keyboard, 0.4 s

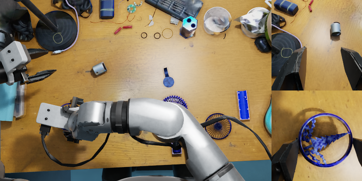R -215 675 12, -47 88 10, 22 1 98, 74. L -252 600 147, 70 62 35, 44 1 -90, 47. Camera 714, -6 99 12, 100 6 0

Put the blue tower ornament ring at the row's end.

R> a1 f11 x7 L> x1
